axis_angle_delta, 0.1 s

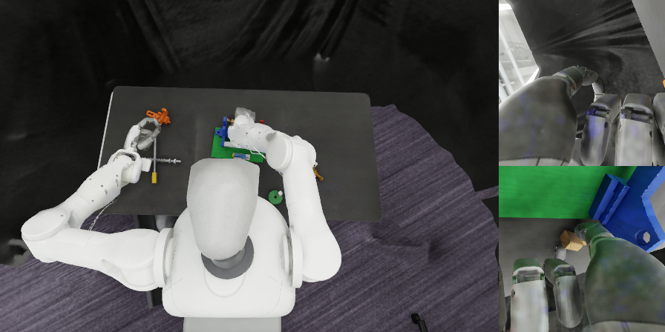R 577 -4 11, 10 28 -95, -87 50 5, 28, tips -39 -80 196, -36 -114 195, -17 -77 100, 3 -78 93, 23 -84 83. L 491 277 184, 52 -84 -18, 77 54 -34, 0, tips -37 91 189, -37 96 189, -20 75 101, 1 77 96, 18 80 85. Camera -9 -42 1240, 30 -2 -95, -2 -100 1

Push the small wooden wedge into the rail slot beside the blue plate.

right position: 0.0 0.0 0.0; rotation: -0.25 0.81 0.54 0.1; gripper: 2.9
left position: 0.2 -0.5 0.0; rotation: 0.87 -0.26 -0.42 2.2; gripper: 2.6; thumb: -0.3 -0.5 0.3; index: -0.1 0.4 0.3; ring: 0.0 0.0 0.0; little: 0.0 0.0 0.0
